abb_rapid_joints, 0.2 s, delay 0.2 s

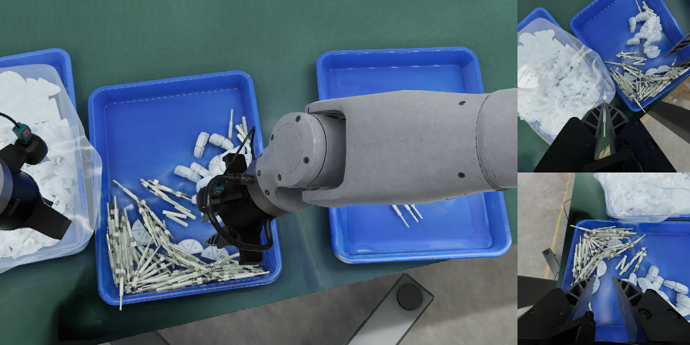R joints -10 -72 -40 -81 62 9 20, 344 71 57, -6 55 -83, 99 11 0, 27. L joints 7 -17 21 -111 -94 53 15, 348 269 134, 14 -9 -99, -52 -86 0, 3. Camera 105 15 887, 36 -2 -93, -5 -100 0
T_ROB_R: MoveAbsJ [-10.4,-72.2,-39.8,-81.5,62.1,8.6,19.7], vmax, fine, tool0;
T_ROB_R: g_MoveTo 26.8;
T_ROB_L: MoveAbsJ [7.5,-17.3,21.5,-110.6,-93.6,53.3,14.7], vmax, fine, tool0;
T_ROB_L: g_MoveTo 3.1;

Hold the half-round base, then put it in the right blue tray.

T_ROB_R: MoveAbsJ [-11.6,-73.2,-40.1,-80.1,61.5,7.8,19.7], vmax, fine, tool0;
T_ROB_R: g_MoveTo 27.3;
T_ROB_L: g_MoveTo 0.0;
